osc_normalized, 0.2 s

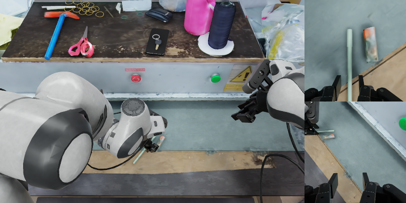R 429 -276 293, 28 35 -89, 79 -62 0, 44. L 431 40 24, 10 -7 -99, -58 -82 0, 33. Camera -2 7 933, 59 0 -80, 0 -100 0

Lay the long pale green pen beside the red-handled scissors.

[0.000, 0.000, 0.000, 0.000, 0.000, 0.000, 0.01, 0.002, 0.001, -0.001, 0.000, 0.000, 0.000, 0.27]
